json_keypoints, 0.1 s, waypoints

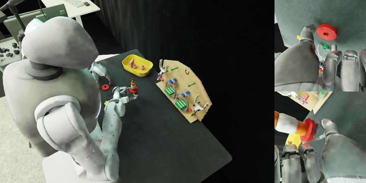R 407 38 98, 100 1 -7, 0 -100 -9, 64, tips -57 -60 202, -56 -139 201, -27 -79 96, -7 -82 91, 12 -87 82. L 277 269 25, -6 -31 -95, 98 -19 0, 67, tips -59 56 197, -59 136 198, -26 79 97, -7 82 92, 11 86 82. Camera 86 -554 926, 32 54 -78, 86 -51 0
{"right": {"points": [287.3, 36.7, 107.0, 406.9, 79.7, 102.2, 407.2, -4.0, 94.7], "thumb": [-57.4, -60.1, 201.7], "index": [-56.4, -138.8, 201.2], "middle": [-27.1, -78.7, 95.9], "ring": [-6.7, -81.8, 91.4], "little": [12.4, -87.0, 82.2]}, "left": {"points": [283.9, 306.1, 138.4, 319.6, 260.7, 24.6, 234.1, 277.4, 24.4], "thumb": [-59.5, 56.4, 197.1], "index": [-58.6, 136.4, 197.7], "middle": [-26.5, 78.7, 96.6], "ring": [-7.0, 81.6, 91.8], "little": [11.4, 86.0, 82.2]}}

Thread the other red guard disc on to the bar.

{"right": {"points": [287.7, 36.7, 107.8, 407.3, 58.5, 101.0, 407.4, 17.3, 97.4], "thumb": [-57.7, -59.4, 201.7], "index": [-56.1, -138.1, 201.2]}, "left": {"points": [283.0, 302.5, 127.6, 320.1, 256.6, 13.8, 231.5, 273.8, 13.7], "thumb": [-59.3, 56.9, 197.1], "index": [-58.3, 135.7, 197.7], "middle": [-26.4, 78.6, 96.7], "little": [11.3, 86.1, 82.1]}}
